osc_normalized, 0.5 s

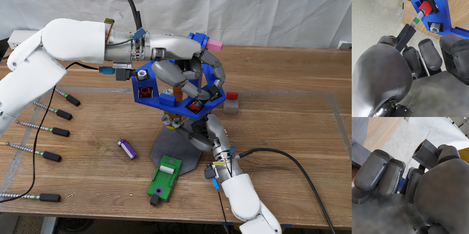R 531 29 163, 27 96 1, -96 27 0, 32, tips -31 -146 235, -28 -188 237, -7 -141 131, 15 -145 126, 32 -144 124. L 427 -42 389, -44 -59 -68, 79 -61 1, 15, tips -46 149 235, -45 171 235, -18 134 146, 1 139 144, 16 150 121. Camera 2 10 853, 61 3 -79, 5 -100 1

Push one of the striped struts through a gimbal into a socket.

[0.000, 0.000, 0.000, 0.000, 0.000, 0.000, 1.00, 0.000, 0.000, 0.000, 0.000, 0.000, 0.000, 0.000, 0.000, 0.000, 0.000, 0.000, 0.000, 0.000, 0.000, 0.000, 0.000, 0.011, -0.050, 0.018, -0.086, 0.097, 1.00, 0.000, 0.000, 0.000, 0.000, 0.000, 0.000, 0.000, 0.000, 0.000, 0.000, 0.000, 0.000, 0.000, 0.000, 0.000]
